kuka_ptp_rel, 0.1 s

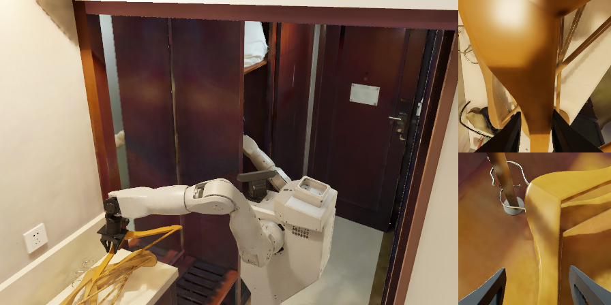R joints -49 -60 8 66 -106 7 -12, 715 -814 323, 78 -50 36, 2 -57 -82, 57. L joints -1 151 -17 -95 56 7 70, 479 556 209, 9 14 -99, -95 -29 -13, 27. Torso joints -310. Base. Head -43 18. Camera -533 1448 1196, 43 -81 -40, -88 -47 0

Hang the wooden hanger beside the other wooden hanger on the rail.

R: PTP_REL {A1 2.24, A2 -0.88, A3 -1.40, A4 1.73, A5 -1.05, A6 0.56, A7 -0.64}
R: GRIP(57.4)
L: PTP_REL {A1 0.59, A2 0.01, A3 0.27, A4 -0.67, A5 0.02, A6 -0.74, A7 -0.40}
L: GRIP(0.0)
